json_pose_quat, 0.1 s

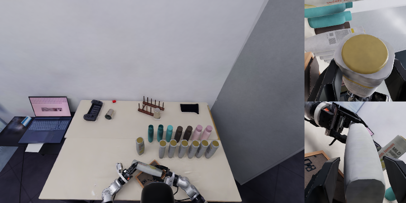R 241 -1 122, 37 93 -1, 71 -28 64, 55. L 285 106 120, 65 -72 25, -26 10 96, 44. Camera -43 44 1009, 69 -4 -72, -4 -100 2
{"right": {"position": [0.241, -0.001, 0.122], "rotation": [0.172, -0.418, -0.573, -0.684], "gripper": 0.055}, "left": {"position": [0.285, 0.106, 0.120], "rotation": [0.718, 0.585, 0.185, 0.328], "gripper": 0.044}}

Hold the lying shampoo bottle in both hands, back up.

{"right": {"position": [0.242, 0.006, 0.121], "rotation": [0.173, -0.418, -0.572, -0.684]}, "left": {"position": [0.285, 0.106, 0.121], "rotation": [0.719, 0.584, 0.186, 0.328], "gripper": 0.015}}
